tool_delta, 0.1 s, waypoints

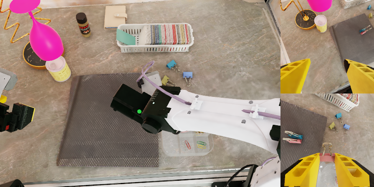R 53 618 276, 16 80 57, 94 -30 17, 32. L -328 537 239, 22 82 53, 93 -1 -37, 80. Camera 703, -1 89 45, 100 1 0

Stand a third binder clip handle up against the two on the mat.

R531459470509539523494 L499500500500500500501
